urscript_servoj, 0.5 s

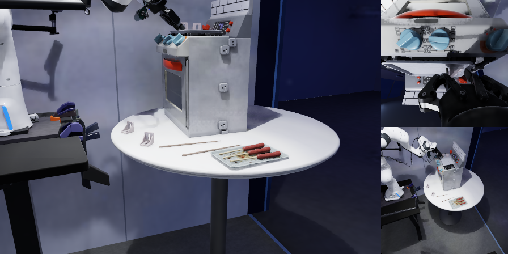R joints 0 2 9 -126 -60 166 72, 664 122 395, 71 -9 -69, 13 99 1, 54. Camera 134 -1094 367, 41 86 -29, 90 -43 0
servoj([0.0054, 0.0288, 0.1492, -2.1957, -1.0503, 2.8950, 1.2550])
rq_move(99)

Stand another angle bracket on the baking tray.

servoj([0.0061, 0.0254, 0.1504, -2.1930, -1.0399, 2.8842, 1.2515])
rq_move(96)
